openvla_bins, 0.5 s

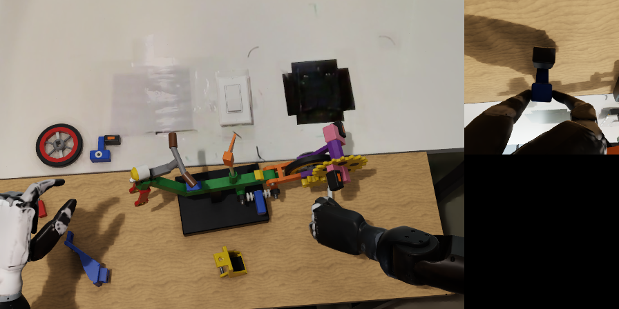R 184 124 1083, 6 -21 98, -99 -9 4, 21, tips 15 89 169, 14 128 188, 6 91 124, -8 97 116, -31 110 118. L -244 57 850, 68 -56 47, -28 -79 -54, 29, tips -12 96 163, -12 148 170, -3 110 116, 11 112 111, 35 114 109. Camera 1118, 0 -35 -94

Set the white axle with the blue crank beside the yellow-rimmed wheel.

129 128 139 129 128 128 0 128 128 128 128 128 128 128 128 128 128 128 128 128 128 128 128 128 128 128 128 128 96 128 128 128 128 128 128 128 128 128 128 128 128 128 128 128
